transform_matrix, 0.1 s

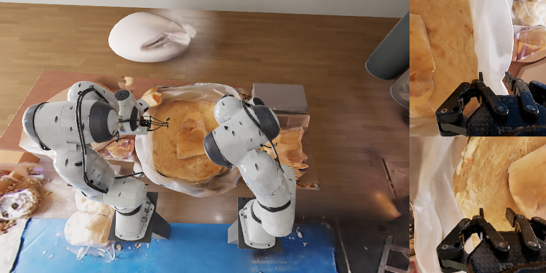R 426 -150 135, 2 32 -95, 13 94 32, 48. L 409 335 178, 8 0 -100, -8 100 0, 47. Camera -195 -38 1245, 48 2 -88, 5 -100 1
right matrix: -0.992 0.126 0.023 0.426 0.126 0.938 0.323 -0.150 0.019 0.324 -0.946 0.135; gripper: 0.048
left matrix: -0.993 -0.078 0.085 0.409 -0.078 0.997 0.002 0.335 -0.085 -0.005 -0.996 0.178; gripper: 0.047

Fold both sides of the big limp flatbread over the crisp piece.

right matrix: -1.000 -0.001 0.001 0.459 -0.001 0.992 0.130 -0.185 -0.001 0.130 -0.992 0.117
left matrix: -0.996 -0.087 0.027 0.423 -0.087 0.996 -0.003 0.330 -0.027 -0.005 -1.000 0.124; gripper: 0.048
